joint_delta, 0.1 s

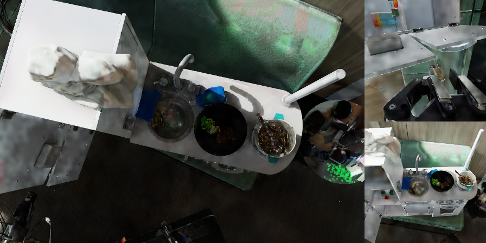R joints 33 62 27 -101 -104 89 72, 508 361 -93, 82 -48 -31, -19 28 -94, 34. Camera 406 -201 1051, 16 -6 -99, -33 -95 0

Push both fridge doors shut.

R498528479561480524407499
